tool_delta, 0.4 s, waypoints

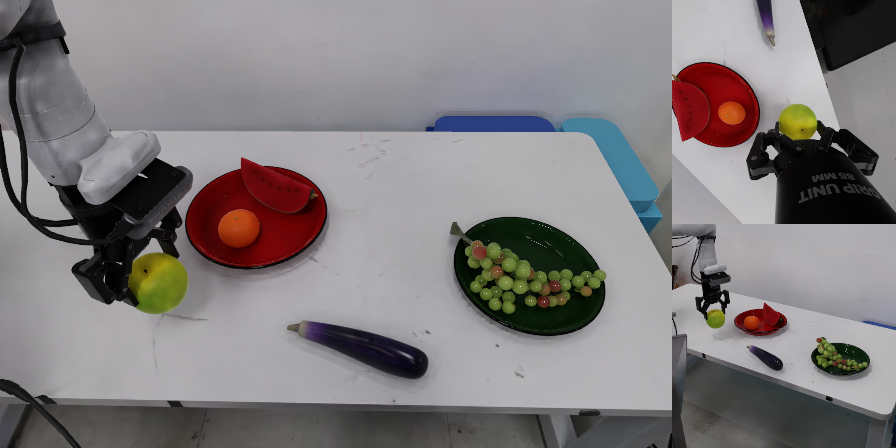R -256 499 348, 2 100 -1, -41 0 -91, 76. Camera 611, -1 75 66, 100 2 0

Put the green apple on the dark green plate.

R634406474502506477494
